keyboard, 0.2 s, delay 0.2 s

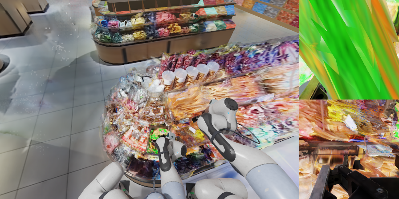R 357 811 504, -10 94 33, -95 0 -31, 87. L 55 1097 489, -50 67 55, -81 -13 -58, 73. Camera 1214, 0 76 65, 100 0 0

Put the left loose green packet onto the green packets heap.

L> d1 x6
